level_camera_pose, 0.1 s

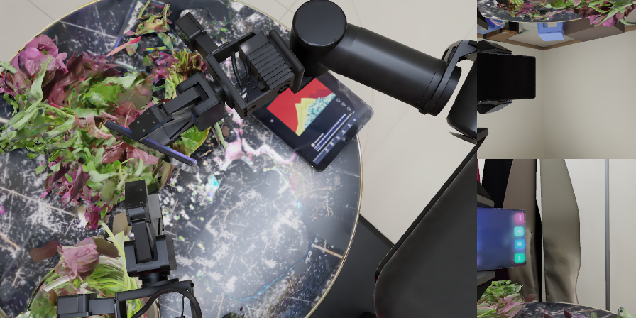R -137 654 185, -84 0 -55, 0 100 0, 67. L -134 650 115, -17 0 98, 1 -100 0, 94. Camera 898, 0 97 23, 100 0 0
R466664296416500445500600500067 L466662279483500598501400500094

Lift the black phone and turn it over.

R466663297417500445500600500026 L466662279482500598500400500093
